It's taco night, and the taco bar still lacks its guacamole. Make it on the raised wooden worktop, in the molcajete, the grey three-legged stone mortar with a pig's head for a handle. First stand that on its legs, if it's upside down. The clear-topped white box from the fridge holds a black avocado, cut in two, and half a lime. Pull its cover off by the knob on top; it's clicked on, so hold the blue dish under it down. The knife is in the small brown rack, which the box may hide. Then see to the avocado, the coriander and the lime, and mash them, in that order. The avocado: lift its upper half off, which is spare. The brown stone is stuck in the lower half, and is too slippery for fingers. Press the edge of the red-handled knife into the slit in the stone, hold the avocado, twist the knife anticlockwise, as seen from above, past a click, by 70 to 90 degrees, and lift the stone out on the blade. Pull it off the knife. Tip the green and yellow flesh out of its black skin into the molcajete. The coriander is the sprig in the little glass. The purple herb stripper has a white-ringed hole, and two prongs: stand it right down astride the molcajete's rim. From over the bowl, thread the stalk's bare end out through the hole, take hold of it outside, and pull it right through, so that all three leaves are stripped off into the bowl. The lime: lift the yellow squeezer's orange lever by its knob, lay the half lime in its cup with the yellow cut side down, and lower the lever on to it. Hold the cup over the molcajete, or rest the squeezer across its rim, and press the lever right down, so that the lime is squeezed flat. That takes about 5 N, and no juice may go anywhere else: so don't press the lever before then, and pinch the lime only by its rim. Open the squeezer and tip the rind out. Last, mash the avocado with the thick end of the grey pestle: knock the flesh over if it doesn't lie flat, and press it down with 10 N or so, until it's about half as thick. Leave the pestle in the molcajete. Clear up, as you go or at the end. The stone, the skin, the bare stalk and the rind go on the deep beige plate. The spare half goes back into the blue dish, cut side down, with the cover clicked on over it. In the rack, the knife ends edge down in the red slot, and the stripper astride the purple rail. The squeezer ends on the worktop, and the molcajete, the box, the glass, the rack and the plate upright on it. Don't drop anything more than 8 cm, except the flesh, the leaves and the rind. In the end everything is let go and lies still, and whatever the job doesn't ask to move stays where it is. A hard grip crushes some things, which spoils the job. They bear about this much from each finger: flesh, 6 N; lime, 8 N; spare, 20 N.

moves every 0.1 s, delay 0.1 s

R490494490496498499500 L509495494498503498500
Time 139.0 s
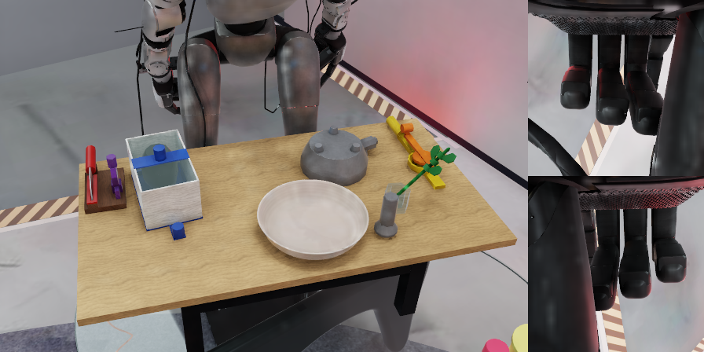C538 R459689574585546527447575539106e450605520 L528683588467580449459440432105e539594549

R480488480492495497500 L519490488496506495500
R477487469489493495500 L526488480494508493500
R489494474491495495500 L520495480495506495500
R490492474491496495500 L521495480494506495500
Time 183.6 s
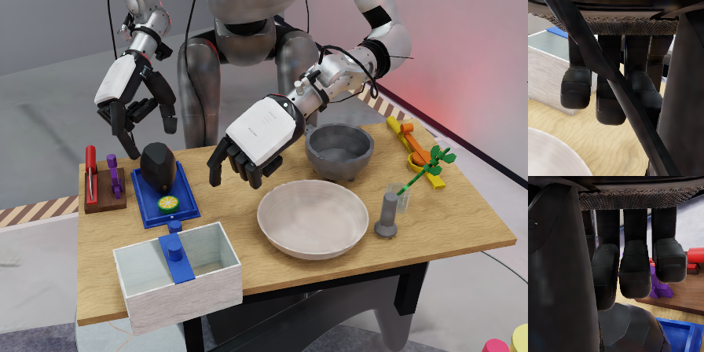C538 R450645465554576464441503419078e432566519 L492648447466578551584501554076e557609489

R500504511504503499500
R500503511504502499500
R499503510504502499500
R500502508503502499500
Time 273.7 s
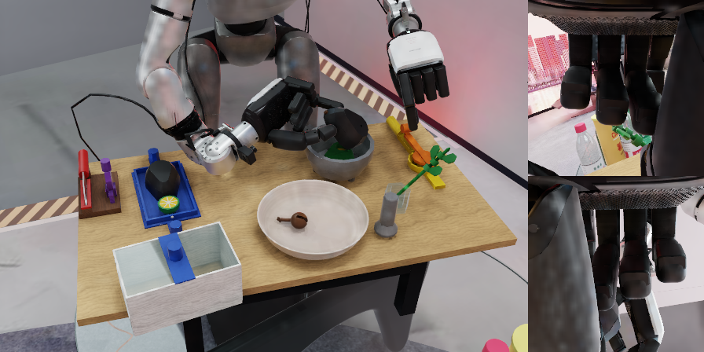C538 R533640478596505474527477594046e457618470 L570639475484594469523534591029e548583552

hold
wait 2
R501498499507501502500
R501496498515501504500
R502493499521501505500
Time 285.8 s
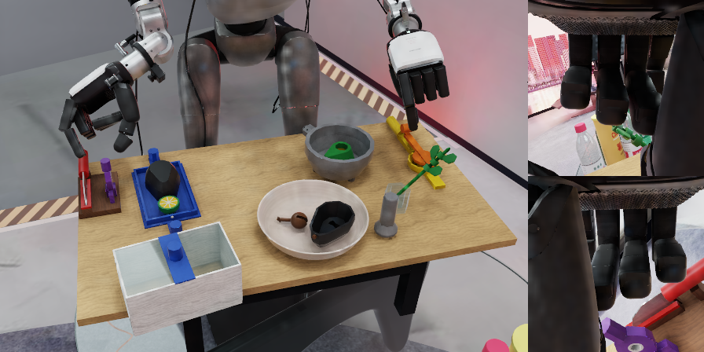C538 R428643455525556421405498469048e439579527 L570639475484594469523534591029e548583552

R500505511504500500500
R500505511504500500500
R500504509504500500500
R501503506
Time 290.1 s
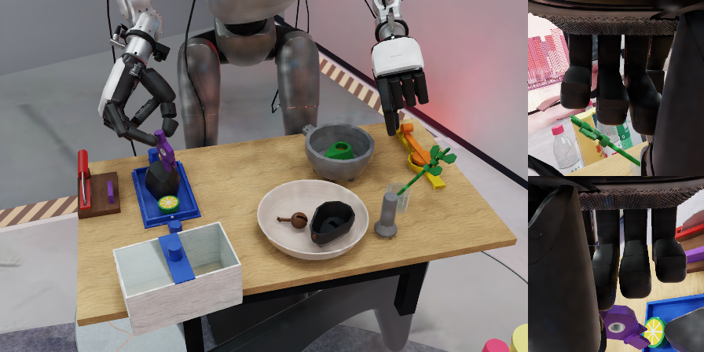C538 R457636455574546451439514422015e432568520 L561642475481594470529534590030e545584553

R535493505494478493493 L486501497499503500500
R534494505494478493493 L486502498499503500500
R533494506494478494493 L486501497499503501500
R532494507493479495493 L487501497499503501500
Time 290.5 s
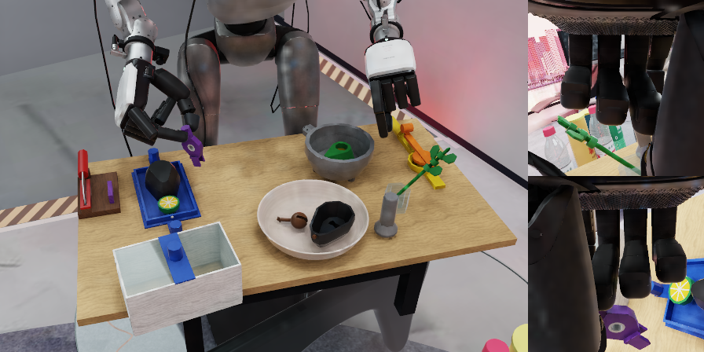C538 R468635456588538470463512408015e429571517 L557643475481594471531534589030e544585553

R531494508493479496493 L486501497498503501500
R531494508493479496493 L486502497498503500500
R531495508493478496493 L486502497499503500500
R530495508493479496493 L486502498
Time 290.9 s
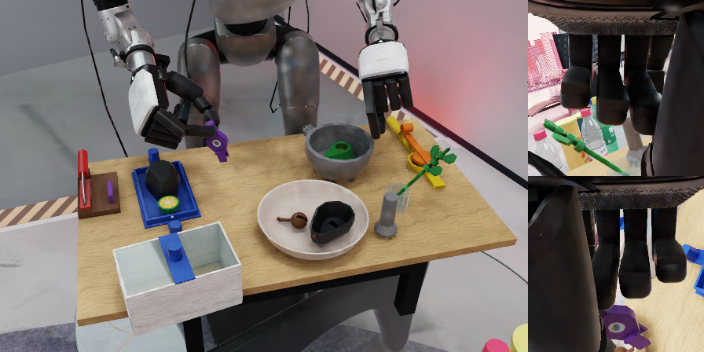C538 R479633458594532491489504401015e426576512 L554644474480593470533535588030e543586553

R529495509493479497493 L488502498499502501500
R528494510493479498493 L491502498
R527494510493478499493 L493503499
R527494510493478499493 L495502499
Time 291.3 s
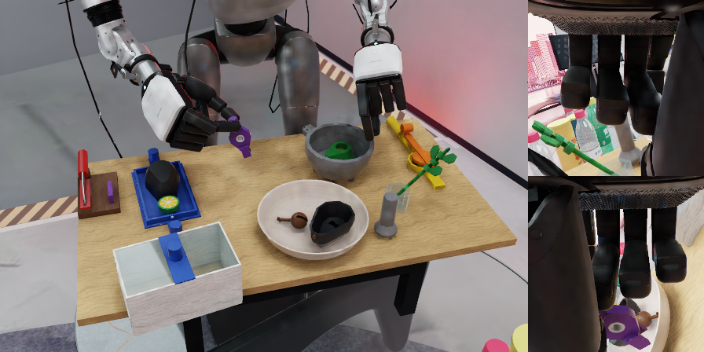C538 R489633460594531513515496401015e424581506 L552645474479593470534535587030e542586553

R526495509493479499493 L496502499
R525495509493479500493 L496502499
R525495511494479500493 L496502499
R525494512494479501493e499510480 L496502499
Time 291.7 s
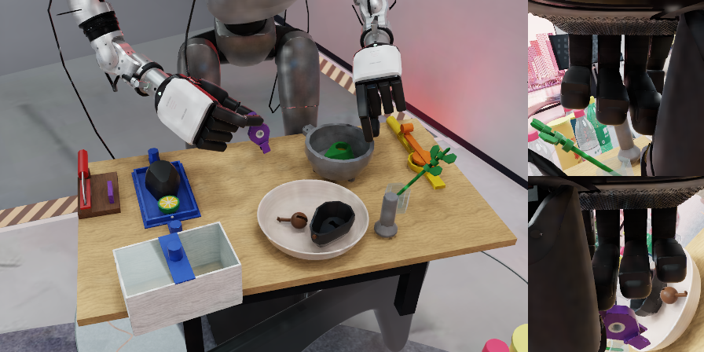C538 R497632462587535535541487410015e423584498 L552646474479593470534535587030e542587553

R524494511494479501493e500510480 L496502499
R524494511494479502493 L496503499
R522494511494478502493 L496502498
R522493512496479502493 L496502499
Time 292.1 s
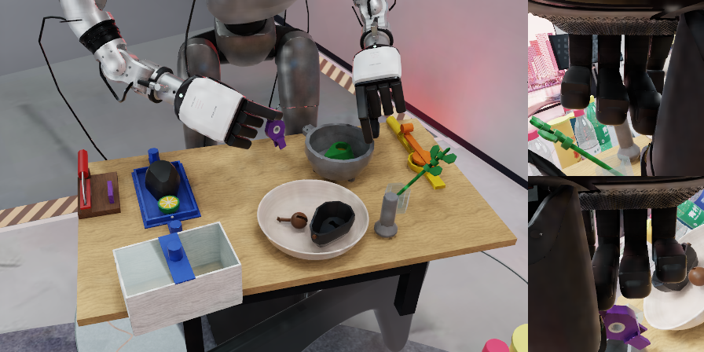C538 R505632466573543553564483425015e423587490 L552646474479593470534535587030e542587552

R521494512497479503493 L495502499
R520494513497480504493 L496503499
R519494514498479505493 L496502498
R518495515498479505493 L496502499
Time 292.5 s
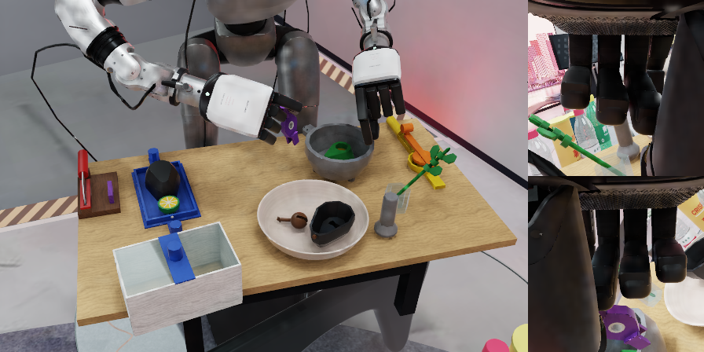C538 R512631469555551566582483446015e425590479 L552647474479593470534535587030e542588552

R516496516499479506493 L495502499
R514498518500479507493 L495503499
R514498518501479508493 L495502499
R514498518501479508493 L496502499
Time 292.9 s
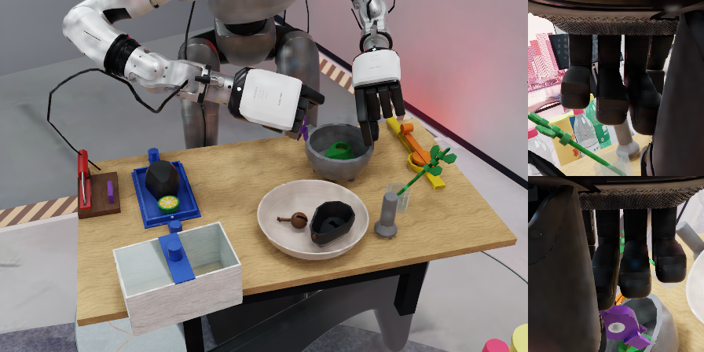C538 R518631472532559574594488469015e430595469 L552648474479593470534535587030e542588552

R511501519502479509493 L496502499
R509502517502481509493 L496502498
R506503513502486507493 L495502499
R502504508501492504493 L495501499
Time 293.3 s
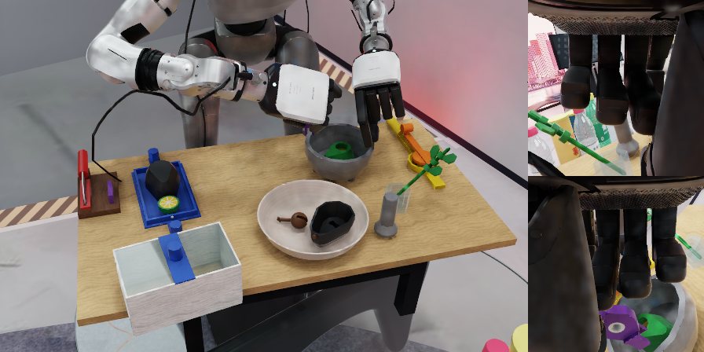C538 R522631477509561579600497491015e440603462 L552648474479593470534535587030e542589552

R501505504500496501493 L496501499
R502503500 L496501499
R504502500499498498493 L496501499
R504502500500498497493 L496501499
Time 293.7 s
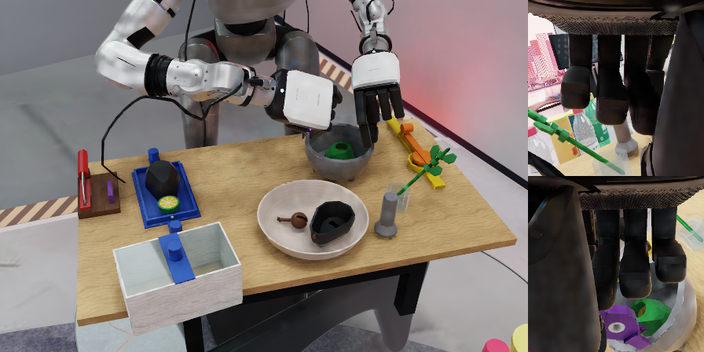C538 R522635478502560580600502495015e442604461 L551649474479593470534536587030e542589552

R504499500500498497493 L498500499
R504496500500499497493
R504493500499499497493
R504493500499499497493
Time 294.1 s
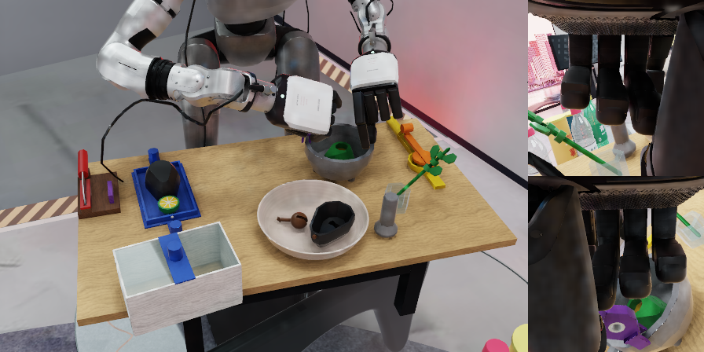C538 R522637478502560580600502496015e443605461 L551649473479593470535536587030e542589551

R504492500499498497493
R504492500499499497493
R503493501
R502495501
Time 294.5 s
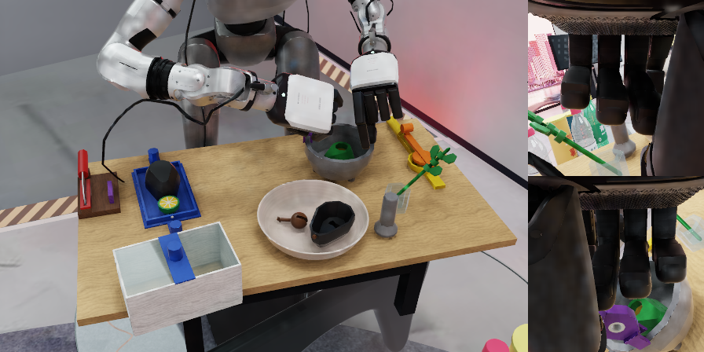C538 R523636479502561579600501497015e443605461 L551649473479593470535536587030e542589551

R501497500
R501498499
hold
hold
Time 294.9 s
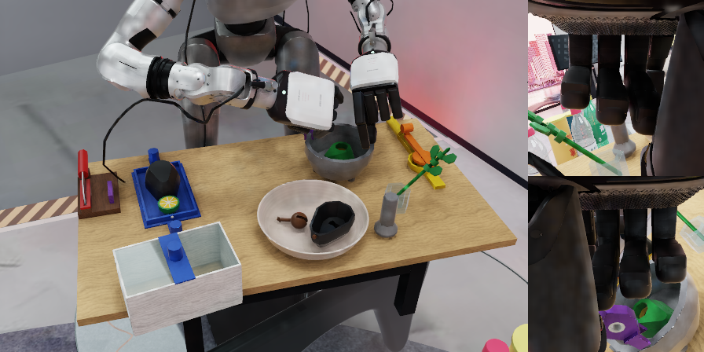C538 R523635479503561580600500497015e443605461 L551649473479593470535536587030e542590551

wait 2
R499502500 L500502500
R498503500 L500504500
R498505500 L500504500
R498507499 L500503501
R499508499 L500502501
R499508500 L500502501
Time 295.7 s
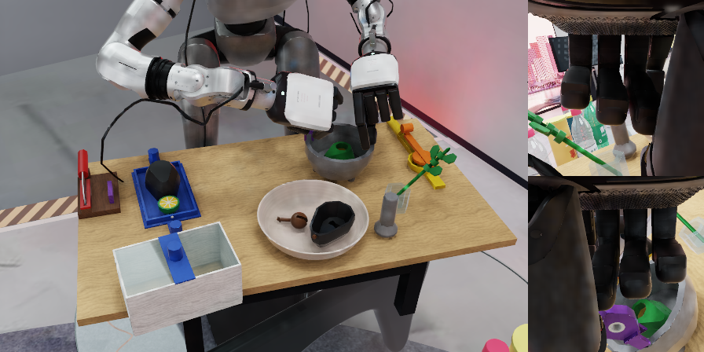C538 R523636478503561579600499497015e443605461 L551649473478593469534537586030e542590551

R499506501 L500502501
R499505502 L500502502
R499504502 L500502501
R499504502 L500502501
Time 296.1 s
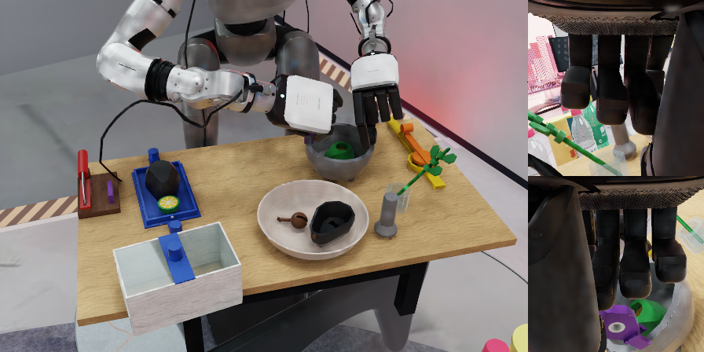C538 R523637478503561579600499497015e443605461 L551649473478593469534537586030e542590551

R499504502 L500502501
R499504502 L500502501
R498504501 L500502501
R498504501
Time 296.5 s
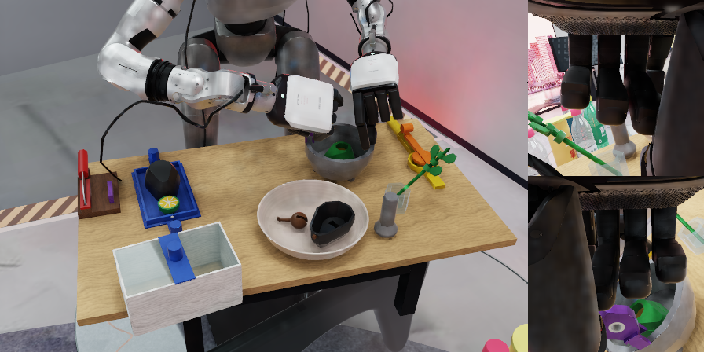C538 R523637478504561579600498497015e443605461 L551649473478593469535537586030e542590551

R498503501
R498503501
R498502501
R499502501
R499502501
R498502501
R498502500
R498502500
R498502500
R498502500
R498502500
R498502500
R496501501
R494501501
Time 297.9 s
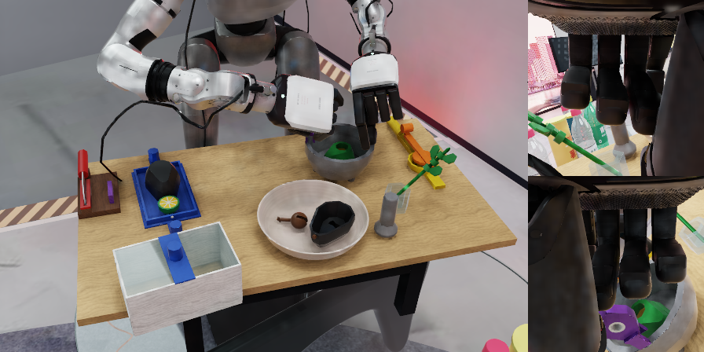C538 R523637478504560580600498496015e443606461 L551649473478593469535537586030e542590551

R495501501
R496502500
R497503499
R497504499
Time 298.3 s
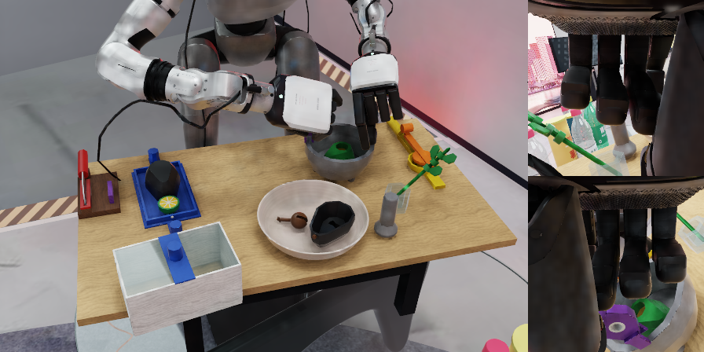C538 R522637479505560580600497496015e442605462 L551649473478593469535537586030e542590551

R498503499
R498503499
R498503499
R498503499
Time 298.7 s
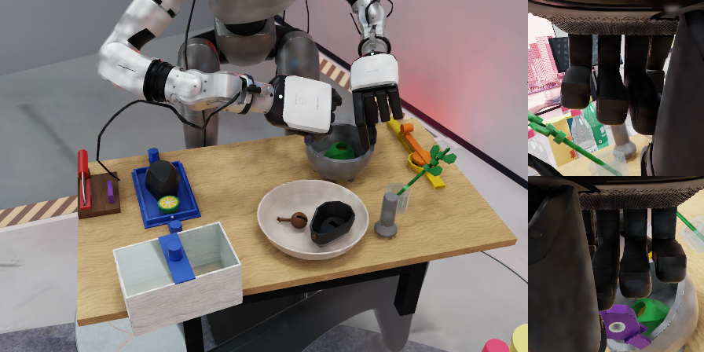C538 R522637479505560580600497497015e442605462 L551649473478593469535537586030e542590551

R498503499
R498503499
R498503499
R498503499
R498503499
R498503499
R498503499
R498503499
R498503499
R498506499
R498509499
R498511498
R498514498
R498516496499501503493
R497517495499502503493
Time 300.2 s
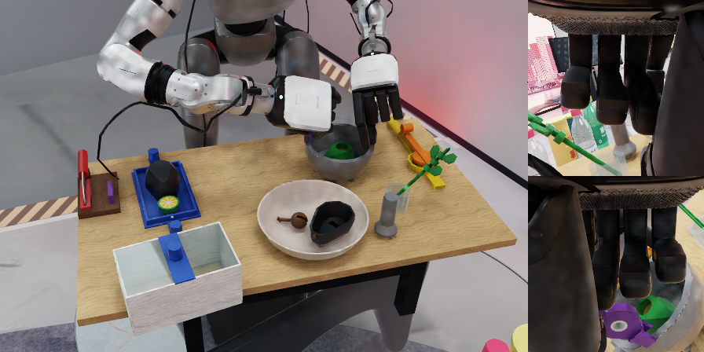C538 R522637481504559581600495499015e443606462 L551649473478593469535537586030e542590551

R497514494499502503493
R497513493498502504493
R497512492498502505493
R497512492498503505493
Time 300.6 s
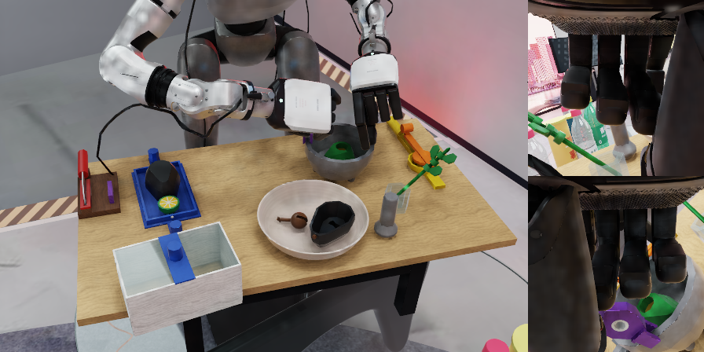C538 R523638481504558581600493500015e443607463 L550649473478592469535537586030e542590551

R497512491498503505493
R497512491497503505493
R497512491497503506493
R497512491497503506493
R497512491498503505493
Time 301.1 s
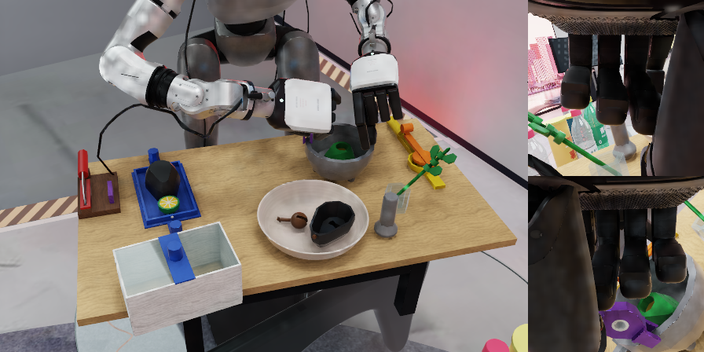C538 R523638482504558581600493501015e444607463 L550649473478592469535537586030e542590551

R496511491498503505493
R496511490498503505493
R497511490498503505493
R497511490498503505493
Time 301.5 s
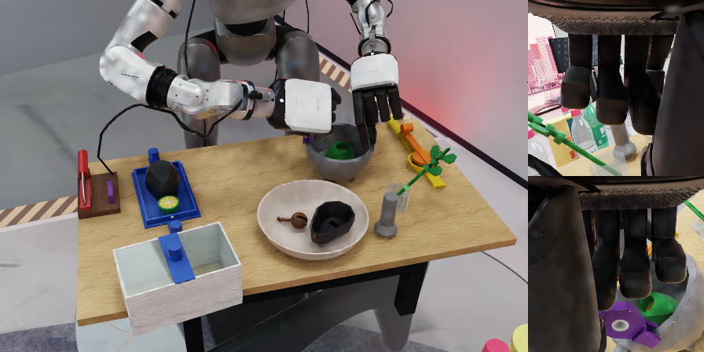C538 R523638482504558581600493501015e444607463 L550649473478592469535537586030e542590551

R497512489498503505493
R497512487497503505493
R498512485497503506493
R498512483497504506493
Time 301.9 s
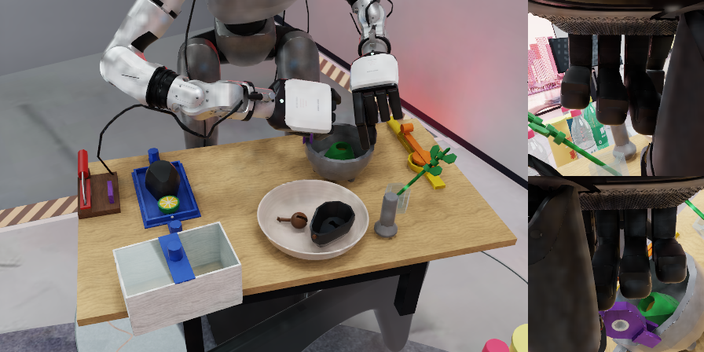C538 R522638482503558581600492502015e444607462 L550649473478592469535537586030e542590551

R498512483498504506493
R498512484497505505493 L500501502
R498512485497505505493 L501501502
R498512485497505505493 L501502502
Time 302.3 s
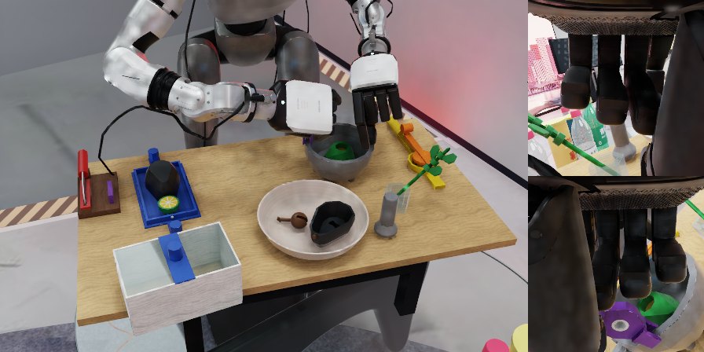C538 R522638481502557582600493502015e445607462 L550649473478592468535538586030e542590551

R498512486497505505493 L501502502
R498512486497505505493 L501502502
R498512486497505505493 L501502502
R498512485496505505493 L501502502
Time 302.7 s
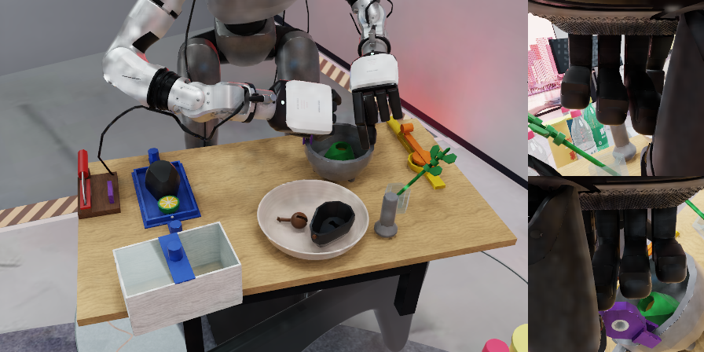C538 R522638481502557582600493502015e445607462 L550649473478592468535538586030e542590551

R498512485497505505492 L501502502
R498512486497505505492 L501502502
R498512486497505505492 L501502502
R498512486497505506492 L501502502
R498512485496505506492 L501502502
R499509489497504505492 L501502502
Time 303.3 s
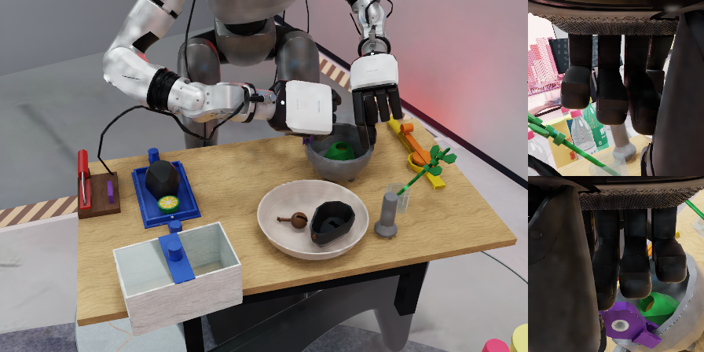C538 R523638481502557582600493502015e445607462 L550649473478592468535538586030e542590551

R500507493498503503492 L501502502
R501504496498502502492 L501502502
R501502499499501501492 L501502502
R501501499500502501492 L501502502
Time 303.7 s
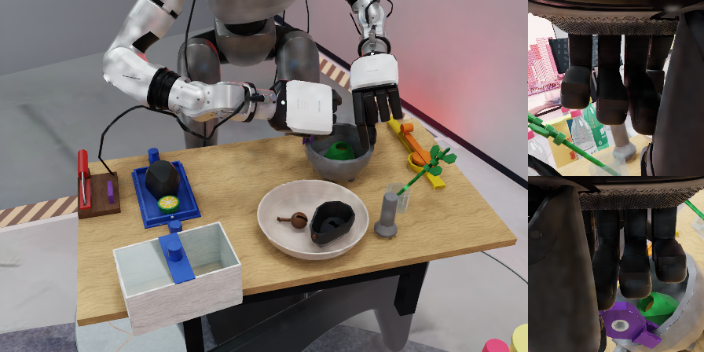C538 R523638481502557582600493502016e444607462 L550649473478592468535538586030e542590551

R501500499502504500492 L500501501
R501500497504506500492 L500501501
R501501495505507500492
R501500494505508499492
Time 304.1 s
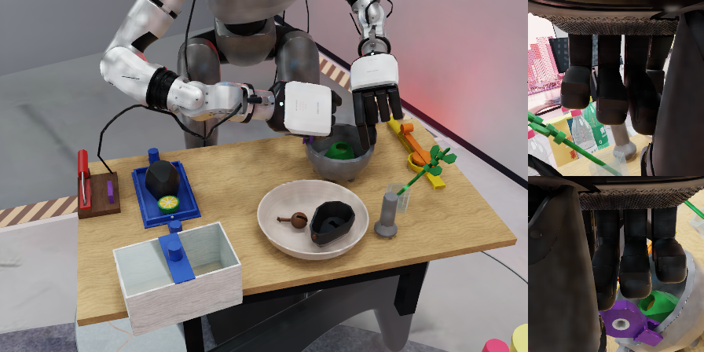C538 R523639482505554584600494498016e444608463 L551649473478592469534537586030e542590551

R501500493505508499492
R501499492504509499492
R501500490504509499492
R501500491502507500492
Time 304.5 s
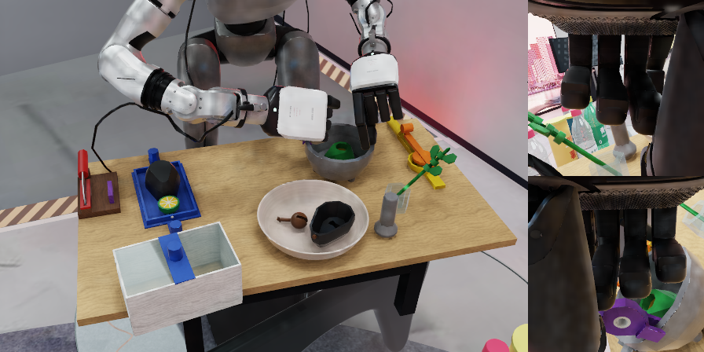C538 R523639482513548587599493489016e442608466 L551649473478592469535537586030e542590551

R501500492500504500492
R501501492499503501492
R501501493499503501492
R501501493499503501492
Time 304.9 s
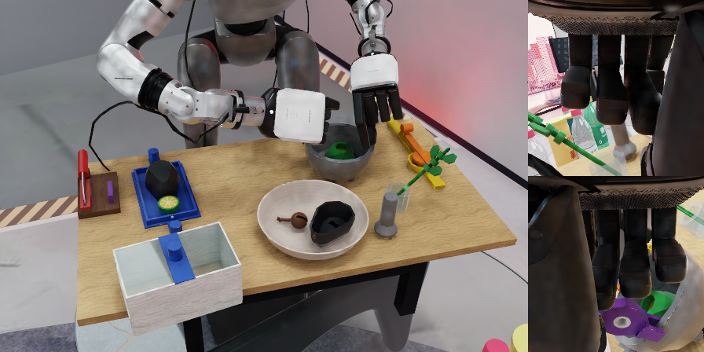C538 R523639481515547587599493487016e441608466 L551649473478592469535537586030e542590551

R501501493
R501500495
R501500496
R501500496
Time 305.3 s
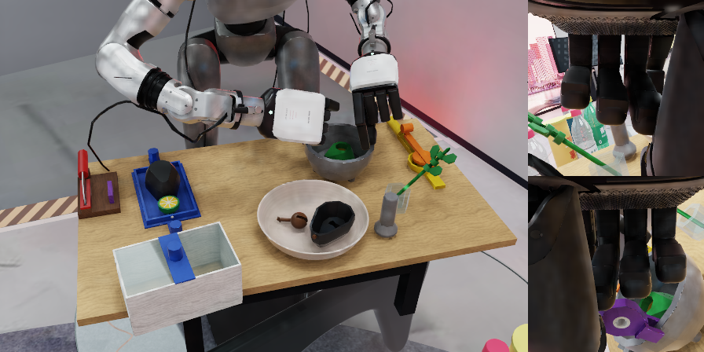C538 R523639481516547587599494486016e441607466 L550649473478592469535537586031e542590551

R501500497
R501500497
R501500497
R501500497
R501500497
R501500497
R501500498
R501500498
R501500498 L501501502
R501500498
R501500498
R501500498
R501502497
R501505496
R501506495 L500501502
R501507495
R502509494
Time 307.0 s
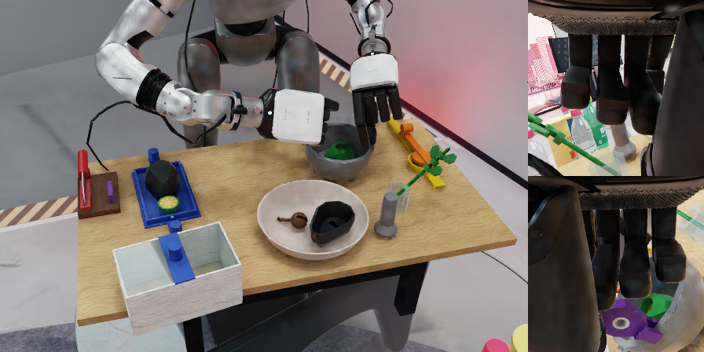C538 R522638480516547587599491487016e441608466 L550649473478593469535537586031e542590551

R502510494
R501510494
R501510495500502502492
R501510495500503503492
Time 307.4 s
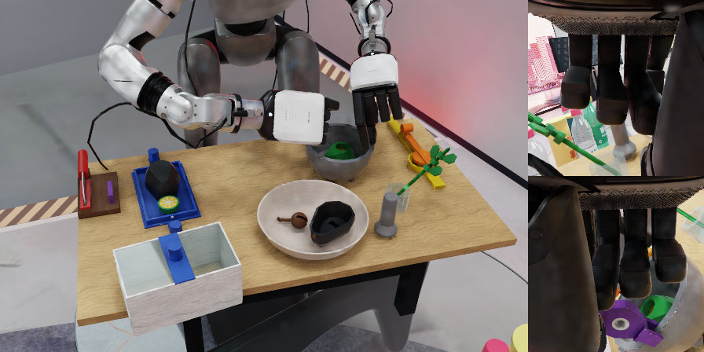C538 R523639480516546587599489488016e442608466 L550649473478593469535537586031e542590551

R501509495500503503492
R501509495499503504492
R500509495499503504492
R500509495499502504492
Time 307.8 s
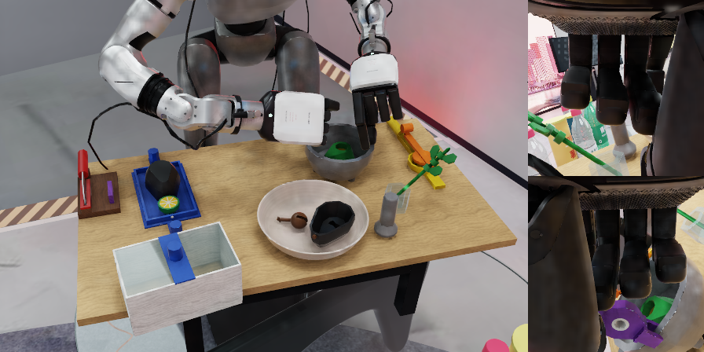C538 R523639480516546587599489488016e442608466 L550649473478593469535537586031e542590551

R500509495499502503492
R500509495499502503492
R500506497
R500505499
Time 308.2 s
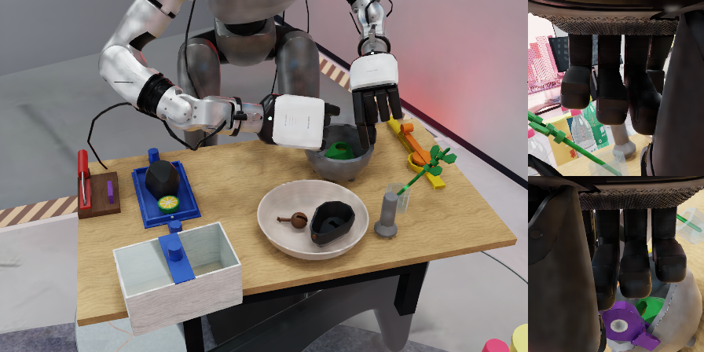C538 R523641478517547587598493484016e442608466 L550649473478593469535537586031e542590551

hold
hold
hold
hold
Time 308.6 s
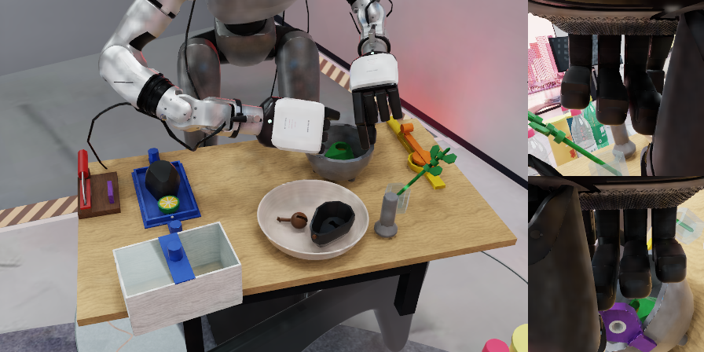C538 R523642478517547586598493484016e442608466 L550649473478593469535537586031e542590551

R500500501500499500536
R500500502501499500536
R500500502501499500519
R503491505501498496507 L499498498
R503490505501498496505 L498498498
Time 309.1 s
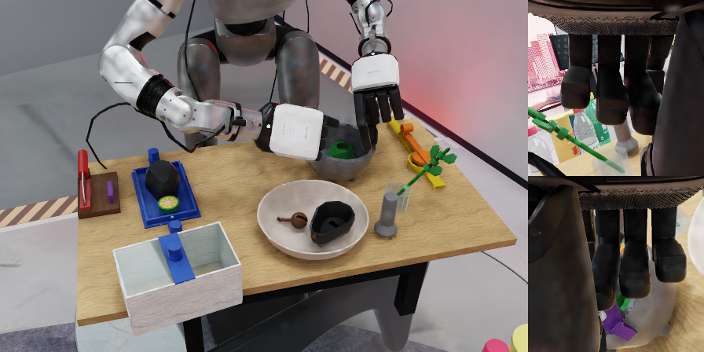C538 R522644477516548586599497484033e442608466 L551650473479593470534536587031e542590551

R503493503500499497505 L498499499
R502495502500499498505 L498499499
R500493493500500499505 L500487498499502500500
R498491485500500499505 L501475497498503499500
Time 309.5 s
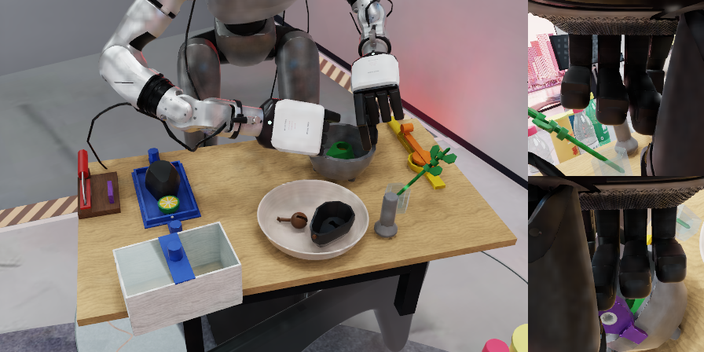C538 R522642478516548586599495485033e442608466 L551650473479593470535536587031e542590551

R493487480501503498505 L507477492494505496500
R490487477502505498505 L514483483487506494500
R485485480505511495500 L518491480484506491507
R483483484508515492500 L520497484484505489507
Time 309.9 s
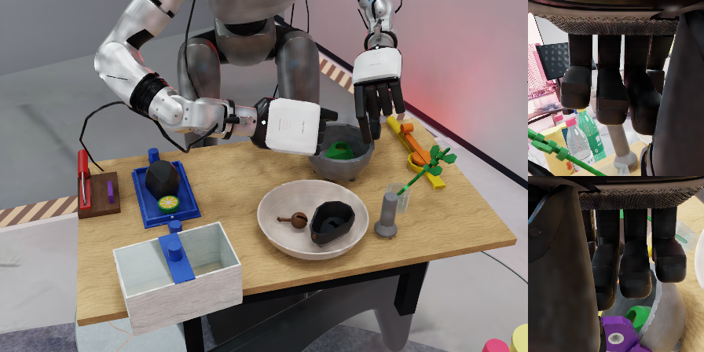C538 R520638473520546587598492482033e440606465 L552646472480592467543538582031e545589551

R483484488509519491496 L521498486485501487505
R487484488508520491500 L521498486485499485505
R490487491507520493500 L518497487486496485505
R492487494507520493500 L516497488486495485505e500513491
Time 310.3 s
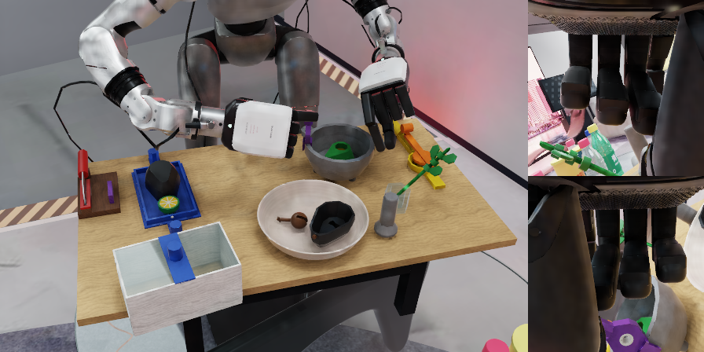C538 R514635470541532585591489460033e433602472 L558648467492589455550543575031e546596547

R494489498506520495500 L514496489487493485505e500511492
R496491500506521496500 L514496489488492484500
R498494504506520498500 L512494489489490485500
R499497507506520499500 L511495489490491484500
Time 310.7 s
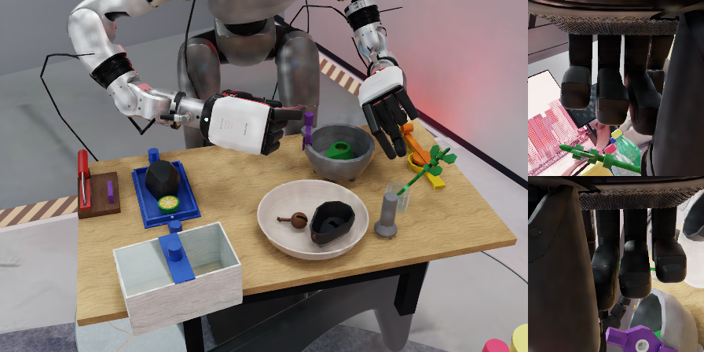C538 R511631471566519573575490435033e427597482 L563649463512582444549544575031e544601543

R501499509506520500500 L510494490490491484500e493514488
R502500512505520501500 L510495491491491483500e496514486
R504502514504518502500 L509498490493493487500
R504503515503515503500 L509500490494494491500
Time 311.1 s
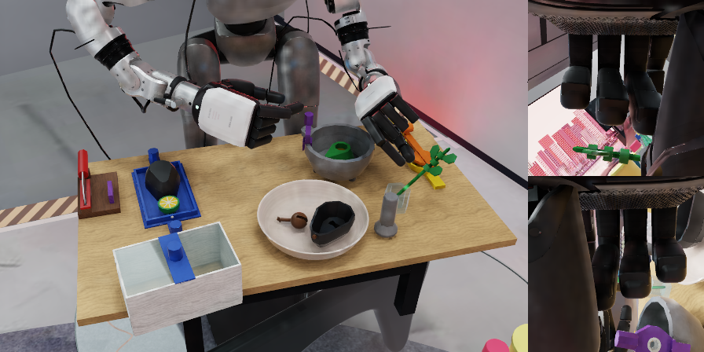C538 R512630473582513556557496418033e425594491 L566650460529576441549541577031e542606539

R504504516503511503500 L506501490495497493500
R503503515502505502500 L503499494497499495500e508506490
R503504515502504502500 L503498494497500496500e512503492
R503504516503504502500 L503497493497500498500
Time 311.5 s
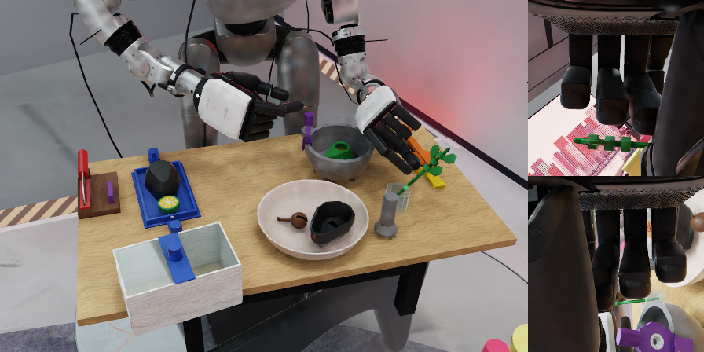C538 R512630474589513544544498410033e426593500 L568652458536572441548540578032e541609534

R503505517504506502500 L504500494497498499500
R504504518504505502500 L503499493497500498500
R504504518504505502500 L503499492497500498500e510504490
R504504518503503502500 L503498493497500498500e512502491
